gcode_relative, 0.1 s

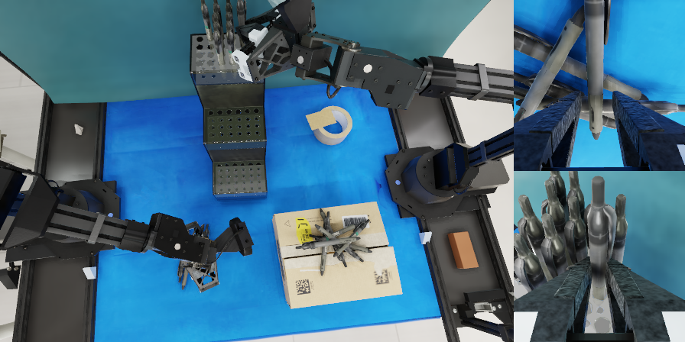R 229 -1 387, 71 62 -34, 65 -76 -1, 8. L -137 166 33, -5 19 -98, -96 -29 0, 22. Camera -146 18 779, 29 -3 -96, -11 -99 0

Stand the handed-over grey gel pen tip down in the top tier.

T1 G91 G1 X-0.5 Y0.3 Z-2.7 A0.0 B0.4 C0.1 S0.0
T2 G91 G1 X0.0 Y0.0 Z0.0 A0.0 B0.0 C0.0 S22.7
